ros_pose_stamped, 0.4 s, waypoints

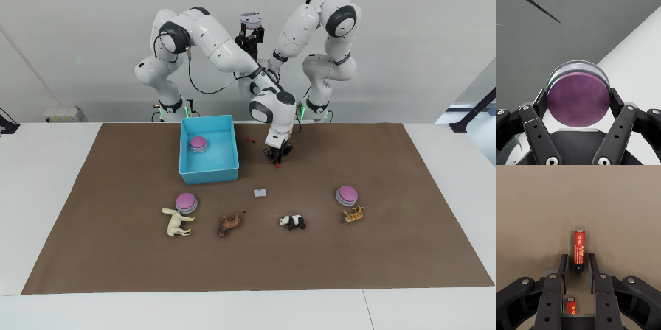R 402 141 15, 8 2 -100, 28 -96 0, 24. L 73 18 479, 2 4 100, -71 71 -1, 79. Camera 1052 -27 891, -58 3 -81, 2 100 2
right_pose: {position: {x: 0.4019, y: 0.1407, z: 0.0149}, orientation: {x: -0.989, y: -0.142, z: -0.044, w: 0.006}}
right_gripper: {position: 0.0240}
left_pose: {position: {x: 0.0729, y: 0.0176, z: 0.4794}, orientation: {x: -0.013, y: 0.015, z: 0.382, w: 0.924}}
left_gripper: {position: 0.0793}

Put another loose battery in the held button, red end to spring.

right_pose: {position: {x: 0.4014, y: 0.1397, z: 0.0493}, orientation: {x: -0.989, y: -0.138, z: -0.044, w: 0.006}}
right_gripper: {position: 0.0005}
left_pose: {position: {x: 0.0730, y: 0.0175, z: 0.4794}, orientation: {x: -0.013, y: 0.015, z: 0.382, w: 0.924}}
left_gripper: {position: 0.0391}
